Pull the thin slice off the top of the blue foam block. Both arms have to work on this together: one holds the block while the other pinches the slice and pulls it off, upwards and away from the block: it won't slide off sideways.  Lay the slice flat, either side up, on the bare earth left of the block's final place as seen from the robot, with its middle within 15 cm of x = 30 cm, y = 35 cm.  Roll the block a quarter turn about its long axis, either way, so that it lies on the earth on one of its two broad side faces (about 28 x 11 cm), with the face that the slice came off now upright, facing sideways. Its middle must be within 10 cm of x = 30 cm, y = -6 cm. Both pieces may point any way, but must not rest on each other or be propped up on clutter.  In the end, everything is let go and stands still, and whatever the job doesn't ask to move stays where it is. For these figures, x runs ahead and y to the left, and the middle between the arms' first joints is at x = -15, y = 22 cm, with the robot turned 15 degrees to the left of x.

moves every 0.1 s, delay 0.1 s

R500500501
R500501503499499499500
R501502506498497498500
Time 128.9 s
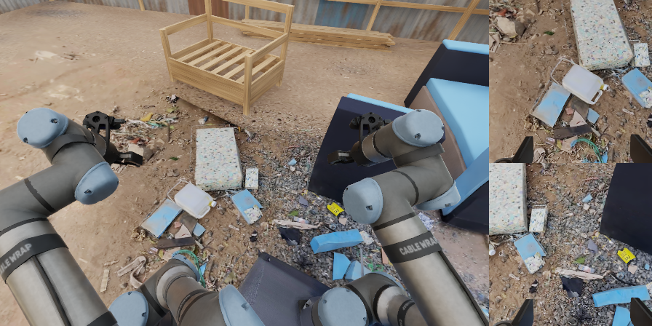C548 R580642376497587549600502503088 L404643369499587549600500501087

R502504510497495497500
R503506515495493496500
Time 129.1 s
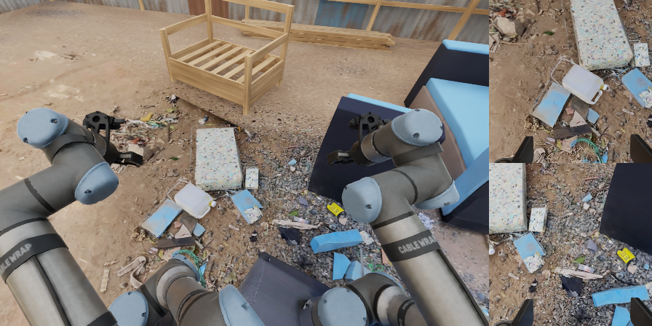C548 R580643377497588548600501504088 L404643369499587549600500501087

R504509520494491495500
R505512525492489494500
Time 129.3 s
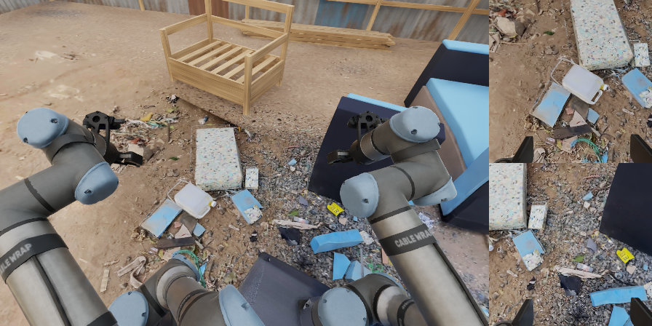C548 R580643378497588546600500507088 L404643369499587549600500501087

R507515530491486493500
R510519535490484492500
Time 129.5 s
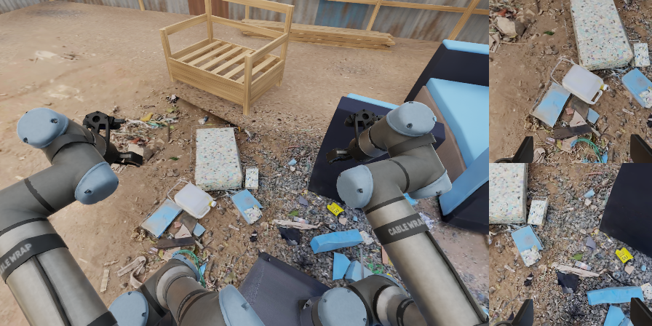C548 R581645381498590544599497511088 L404643369499587549600500501087

R513523539489482492500
R517528543487480493500
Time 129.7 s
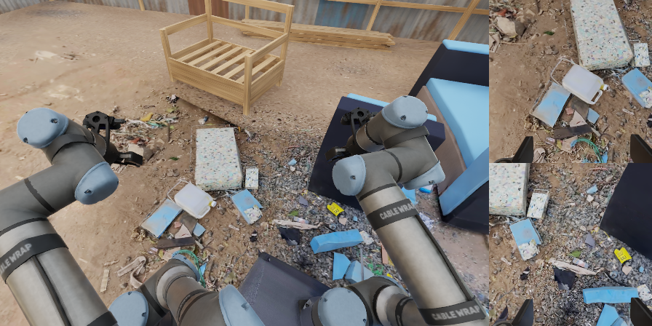C548 R582647385498592540598494518088 L404643369499587549600500501087

R521533547486479494500
R525539550486477495500
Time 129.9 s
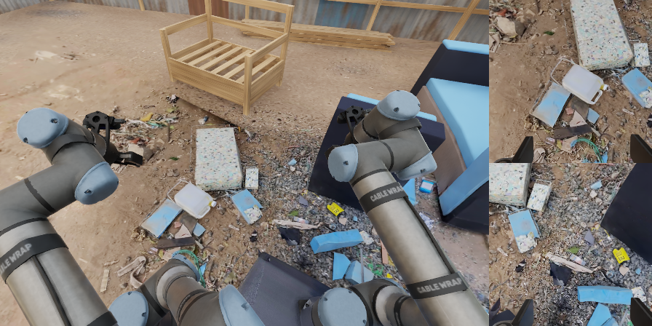C548 R583650390498594535596492526088 L404643369499587549600500501087

R530545552485476496500
R536551554485474498500
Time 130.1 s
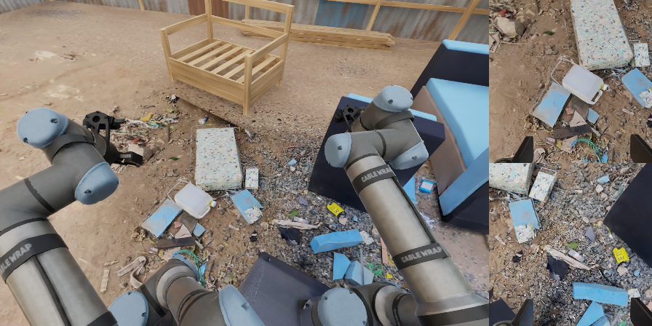C548 R586654396498596529593492535088 L404643369499587549600500501087

R541558554485473500500
R547565554486472502500
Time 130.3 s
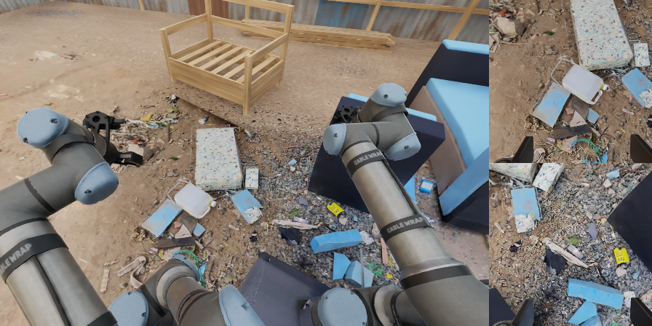C548 R589660403496597523589493545088 L404643369499587549600500501087

R553573552486472504500
R559580549487471506500
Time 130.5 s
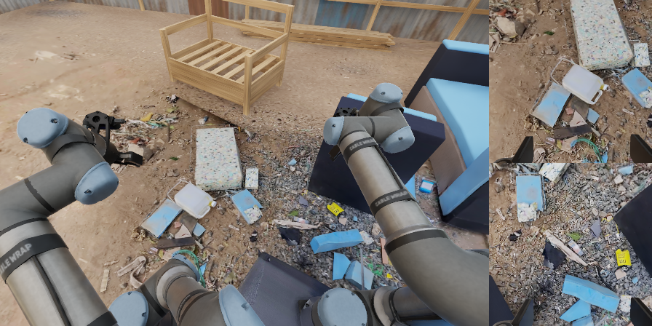C548 R594668409494599516583496556088 L404643369499587549600500501087

R564587545488471508500
R569594540490471510500
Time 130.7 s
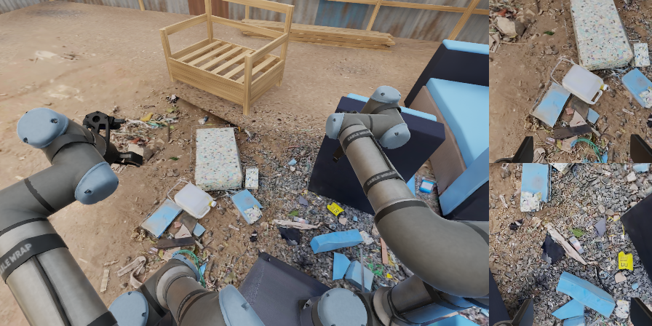C548 R601677416491599509576501565088 L404643369499587549600500501087

R573600535491471513500
R557578524494478511500
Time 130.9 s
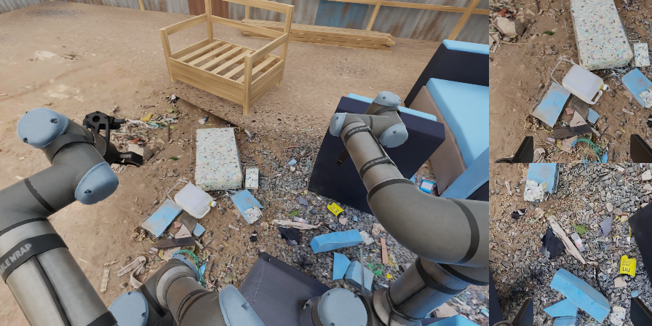C548 R609688421486599503567507574088 L404643369499587549600500501087

R559583519495479512500
R561588514497479513500
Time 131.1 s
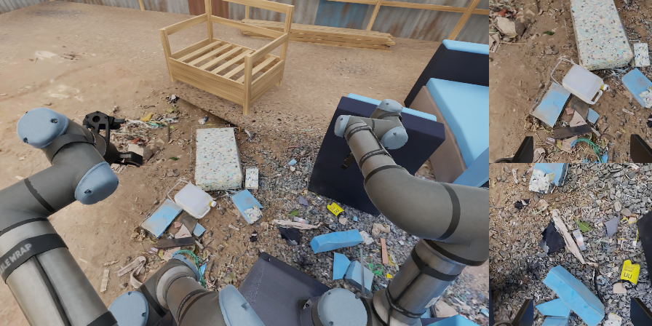C548 R617699425481598498558513580088 L404643369499587549600500501087

R568600509498478516500
R573610503500477518500
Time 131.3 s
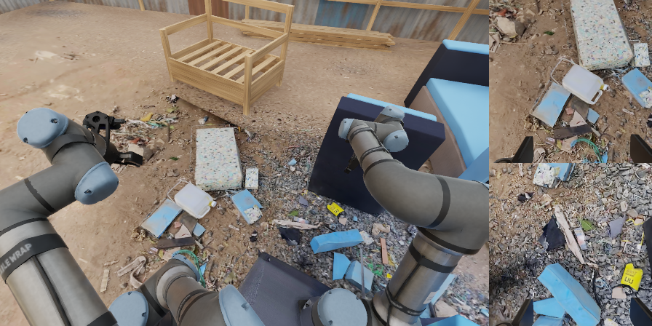C548 R623708427477597494551517584088 L404643369499587549600500501087

R557587500500482515500
R558591494502482515500
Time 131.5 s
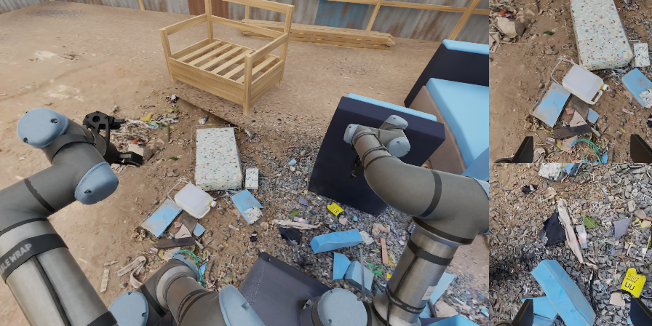C548 R632721428471595491541521589088 L404643369499587549600500501087

R558595488503483516500
R561605482505482518500
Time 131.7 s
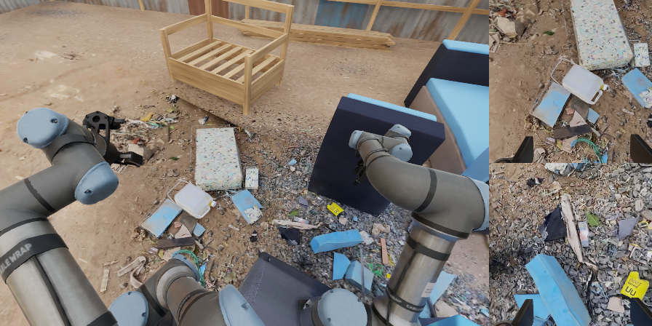C548 R638731428466593489533523592088 L404643369499587549600500501087

R562613475507482519500
R548589478506486515500
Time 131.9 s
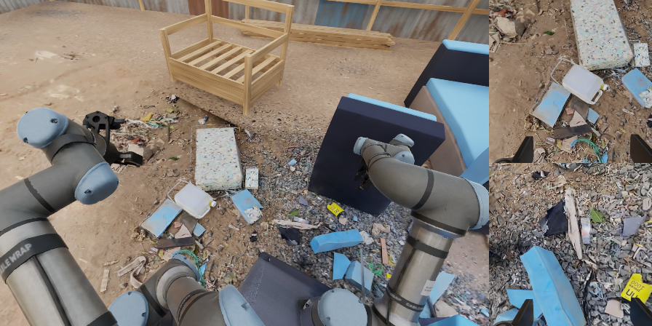C548 R646743426460591487524524594088 L404643369499587549600500501087

R545590474508487515500
R543590469509488516500
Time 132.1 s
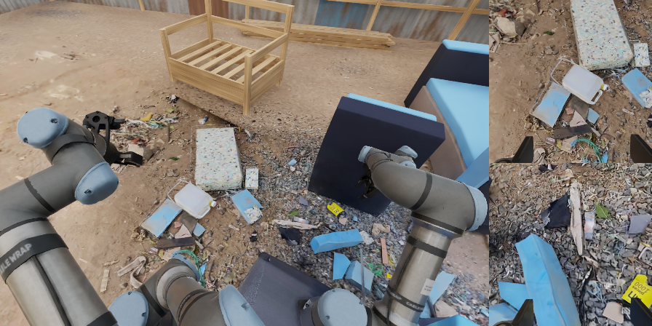C548 R652756423454588487516523596088 L404643369499587549600500501087

R543596464510488517500
R541599459512488517500
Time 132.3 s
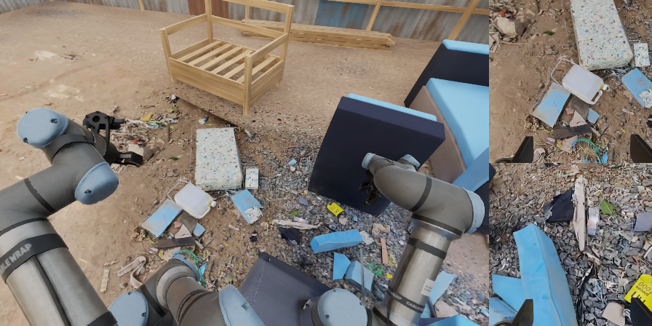C548 R658766420449585487510521597088 L404643369499587549600500501087

R538599456512489516500
R533595455513490515500
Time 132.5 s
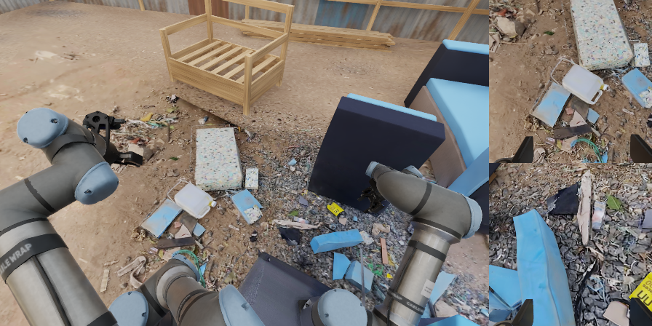C548 R663778416444582488504517598088 L404643369499587549600500501087

R528588455513492514500
R523580457513493513500
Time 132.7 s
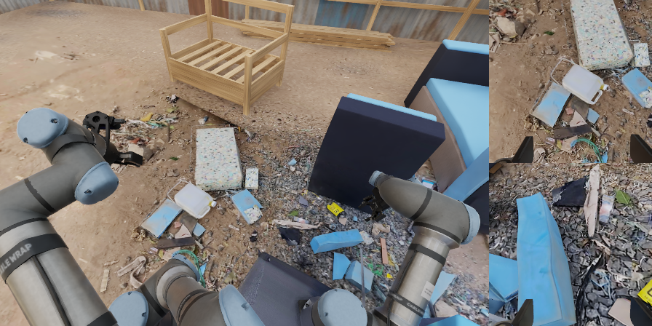C548 R667789410439579489498512599088 L404643369499587549600500501087

R518571460512494511500
R514562464511495510500
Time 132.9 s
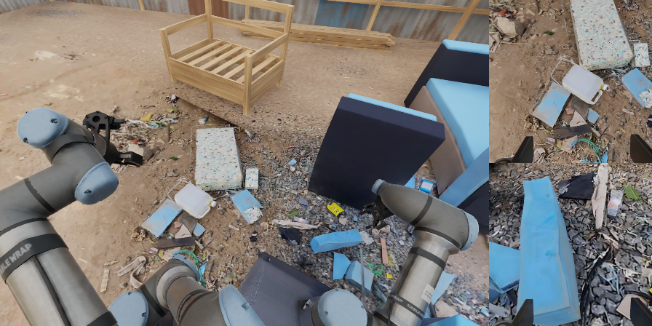C548 R670799405435576491495507600088 L404643369499587549600500501087

R510552470509496508500
R507541476507497506500
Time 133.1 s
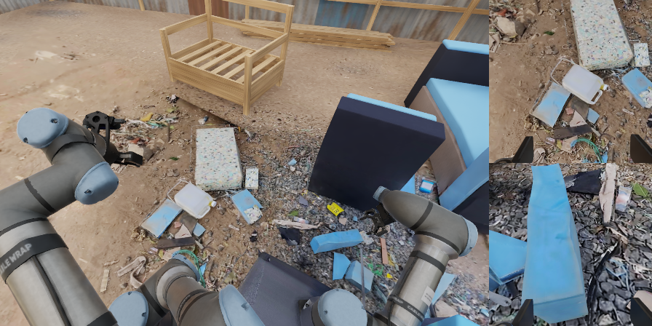C548 R672807401432573493492502600088 L404643369499587549600500501087

R505529482505498504500
R503519489503499503500
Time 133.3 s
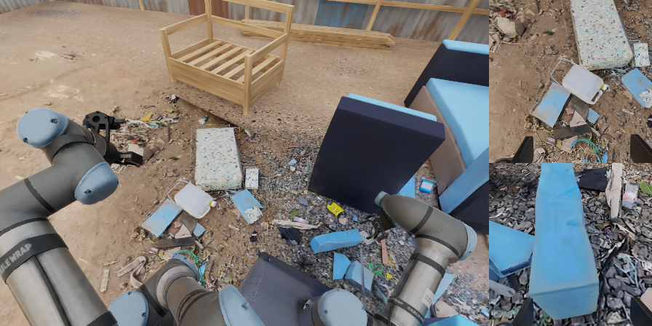C548 R673812398430571494491499600088 L404643369499587549600500501087

R502511493
R501506497
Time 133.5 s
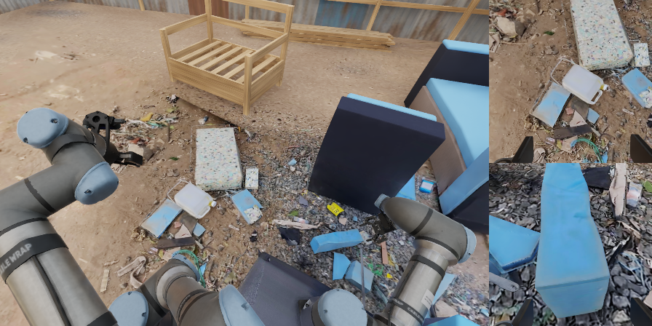C548 R674815396429570495490497599088 L404643369499587549600500501087

R500503498
R500502499
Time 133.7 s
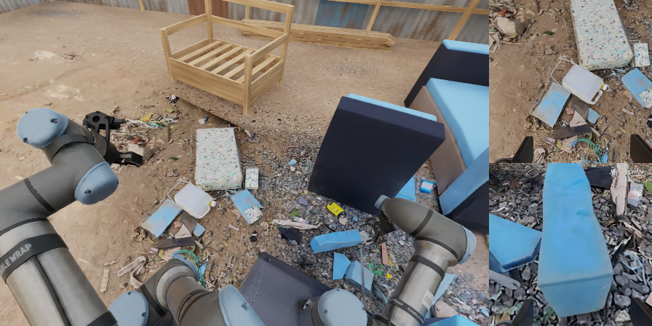C548 R674815396429570495490497599088 L404643369499587549600500501087

hold
hold
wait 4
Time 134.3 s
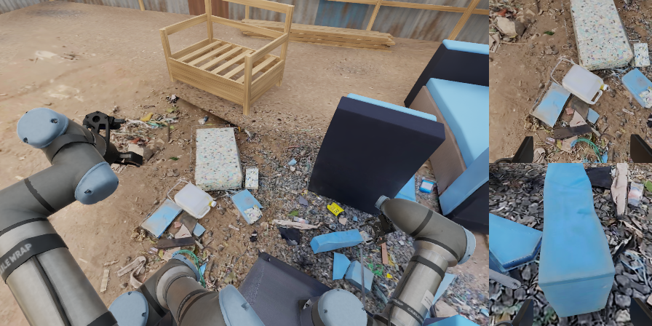C548 R674816396428570495490496599088 L404643369499587549600500501087

R496504500501499500495
R492508500502498500495
R487512500503497500495
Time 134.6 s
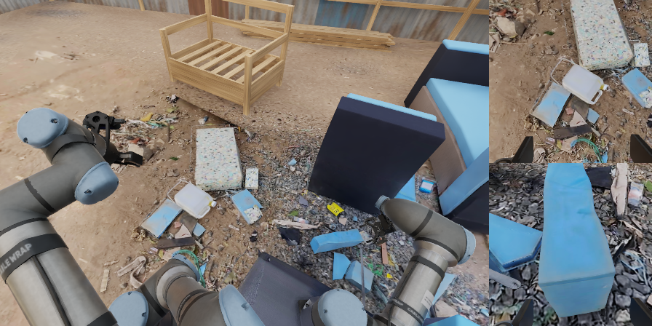C548 R674816396428570496490496599088 L404643369499587549600500501087

R485513499503497500490
R484515499503497500500
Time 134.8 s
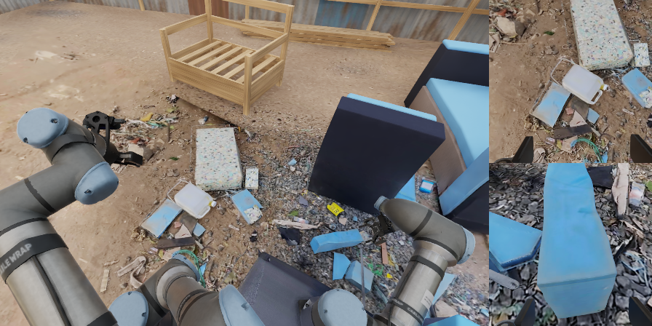C548 R673817396429570496489495599084 L404643369499587549600500501087

R484515499503497500500
R483515499503497500500
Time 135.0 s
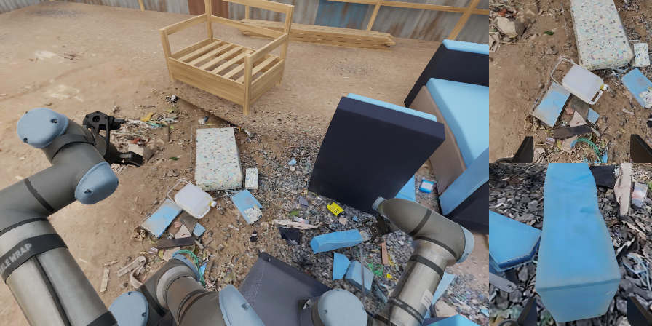C548 R671819395429570496488494599082 L404643369499587549600500501087

R485514499503497500504
R486513499503497500505
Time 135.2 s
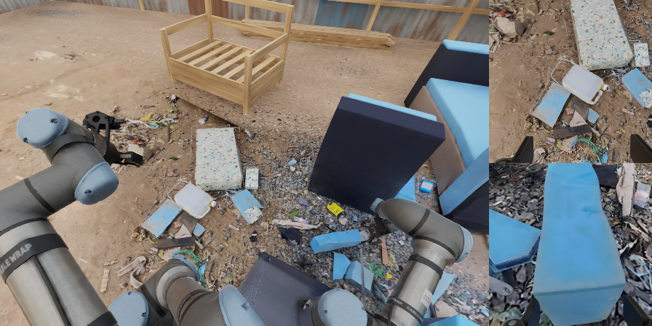C548 R669821395429570496487492599078 L404643369499587549600500501087

R487512499503497500505
R489510499502497500505
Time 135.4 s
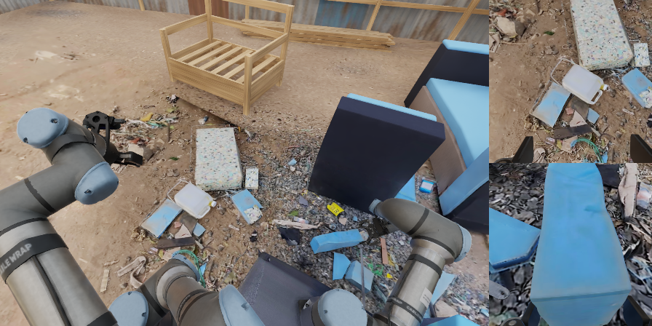C548 R668822395429570496485491599080 L404643369499587549600500501087

R490509499502498500500
R491508499
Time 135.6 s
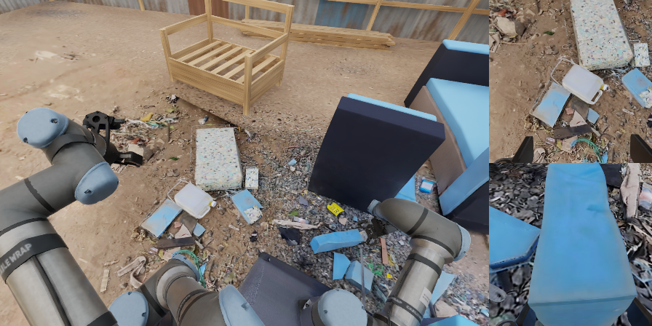C548 R666823395429570496484490598084 L404643369499587549600500501087

R493505500501499500460
R495504500501499500460
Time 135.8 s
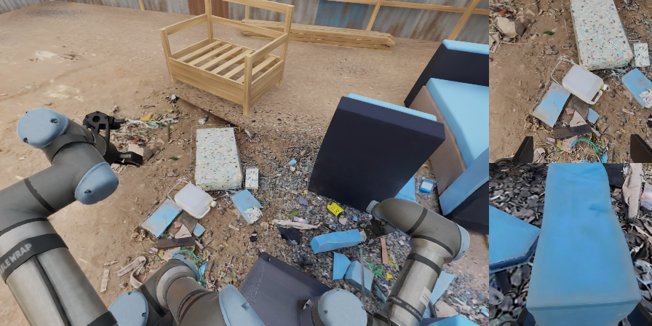C548 R665824395429570496484489598083 L404643369499587549600500501087

R497502500500499500460
R498501500
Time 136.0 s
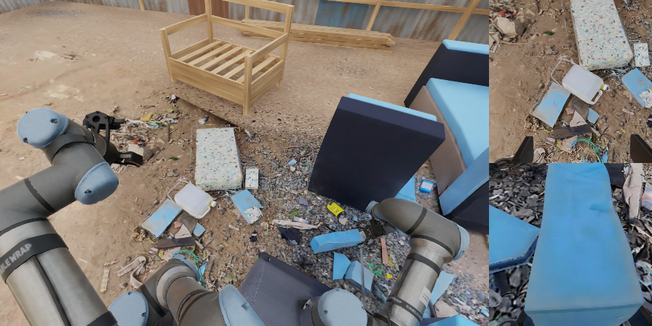C548 R665825395429570496483489598079 L404643369499587549600500501087

R498501500500499500460
R499501499500500500460
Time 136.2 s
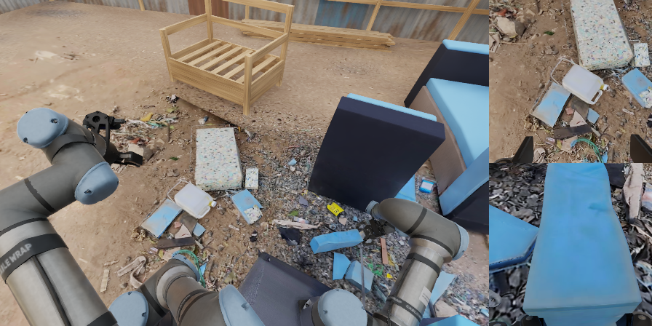C548 R665825395429570496483489598060 L404643369499587549600500501087

R499501499500500500460
R499500499500500500460
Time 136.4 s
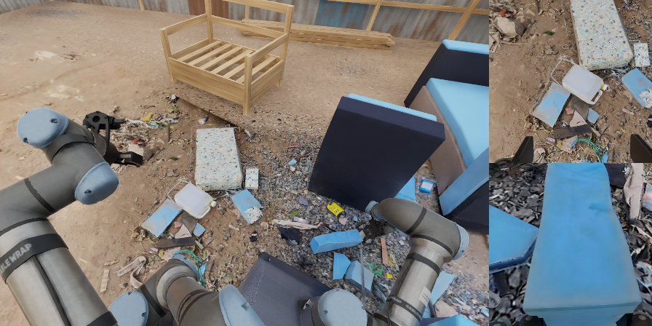C548 R665825395429570496483489598060 L404643369499587549600500501087

R500500499
R500500500
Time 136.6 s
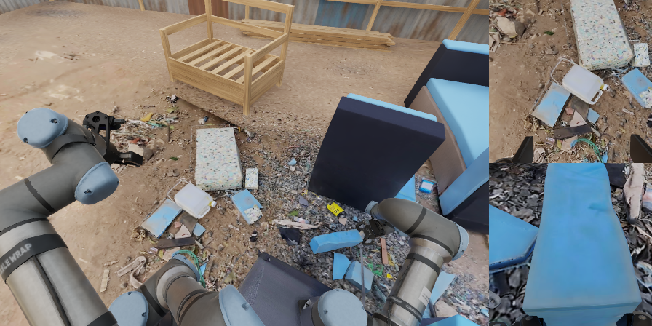C548 R664825395429570496483489598060 L404643369499587549600500501087

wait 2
R500496500
R500493500
R500487500
R501481501
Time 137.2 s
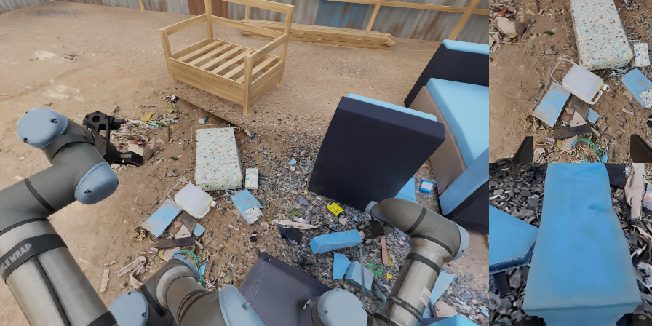C548 R664825395429570495483489598060 L404643369499587549600500501087

R501483501
R501482501
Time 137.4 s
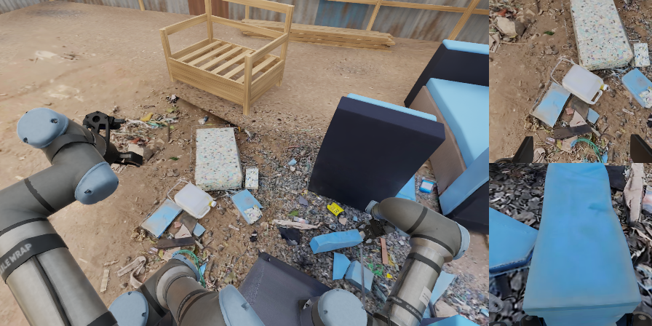C548 R664823395429570495483489598060 L404643369499587549600500501087

R501482501
R501485501
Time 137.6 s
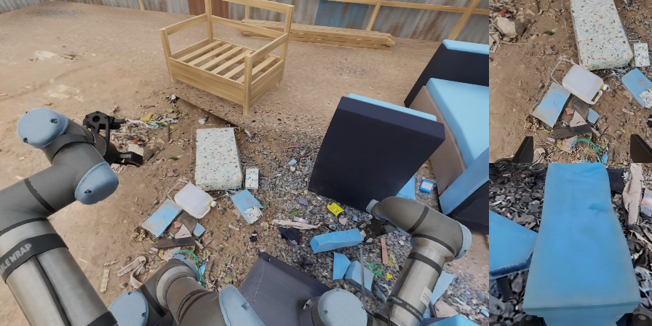C548 R664821395429570495483489598060 L404643369499587549600500501087

R501489501
R501493501
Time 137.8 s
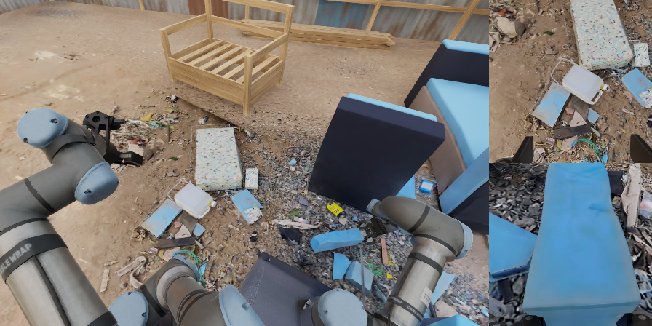C548 R664820395429570495483489598060 L404643369499587549600500501087

R501495501
R501497501
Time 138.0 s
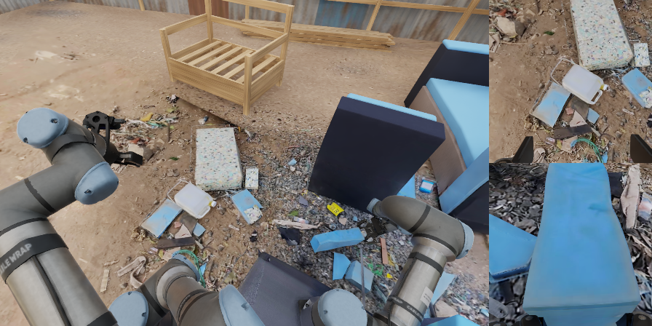C548 R664819395429570495483489598060 L404643369499587549600500501087

hold
hold
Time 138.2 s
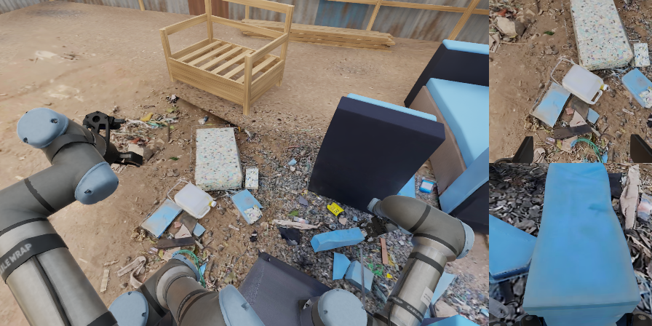C548 R664818395429570496483489598060 L404643369499587549600500501087

hold
hold
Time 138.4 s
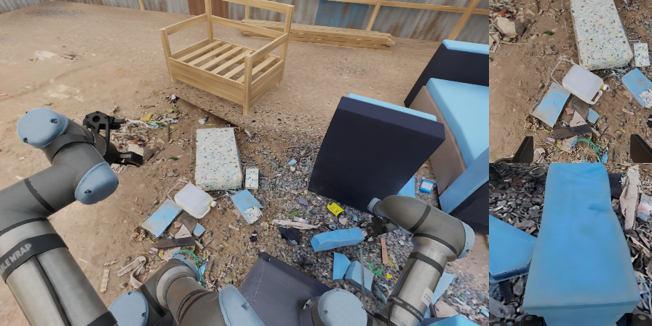C548 R664818395429570496483489598060 L404643369499587549600500501087

hold
R494501500500498500490 L501500504499501500500
R488500500500496500490 L502500508499502499500
R483500499500495500490 L503500514498503499500
R479500499500494500490 L504500518498504499500
